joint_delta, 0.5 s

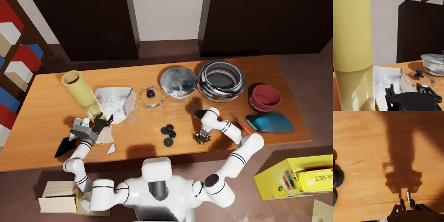R joints 52 65 -108 -98 -93 -106 235, 304 -243 29, -1 0 -100, -1 -100 0, 18. L joints -2 -108 44 121 108 75 -152, 432 318 167, 93 -27 -25, -27 -96 2, 62. Camera -109 -41 1102, 51 1 -86, -3 -100 -2

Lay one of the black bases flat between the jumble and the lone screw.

R715619453544519467686543
